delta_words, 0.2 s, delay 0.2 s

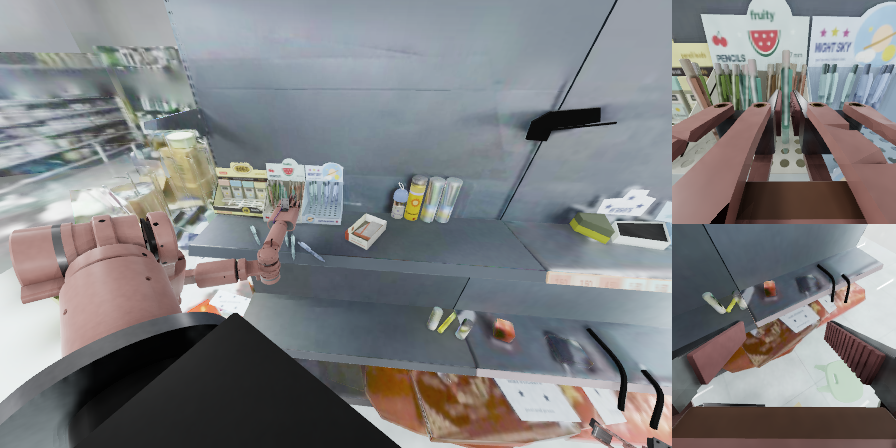R 684 745 157, 39 69 61, 83 3 -56, 81. L -168 433 791, 6 0 100, 100 1 -6, 9. Base. Head 34 34. Camera 529, 0 58 82, 100 0 0

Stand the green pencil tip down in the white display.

R right 0 L down 5 tipaway 0 close 4 B500500500 E500500
